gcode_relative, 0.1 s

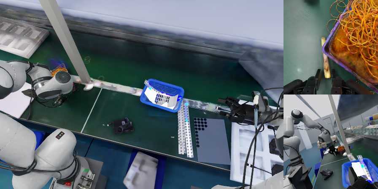R 430 -283 274, 0 100 0, 94 1 -34, 89. L 390 605 15, 6 36 -93, 98 -18 0, 25. Camera -25 -12 1076, 47 12 -88, 24 -97 0

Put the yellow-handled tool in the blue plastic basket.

T2 G91 G1 X0.8 Y2.7 Z-0.3 A0.0 B0.0 C0.0 S24.6
